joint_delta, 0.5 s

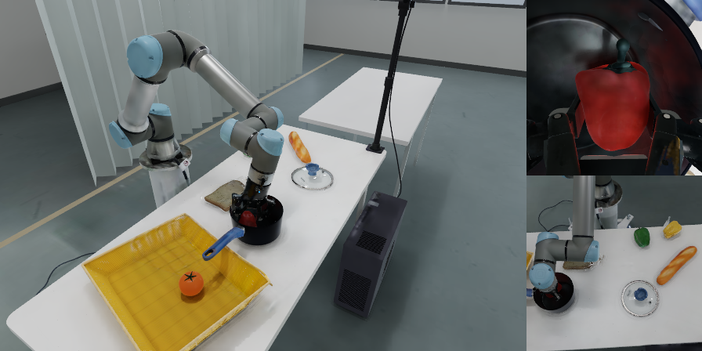R joints 115 -127 -82 -71 80 50, 663 110 41, -11 -23 -97, -38 -89 26, 55. Camera 1431 -243 763, -74 40 -54, 47 88 0

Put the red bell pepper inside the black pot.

R501512512475500501515
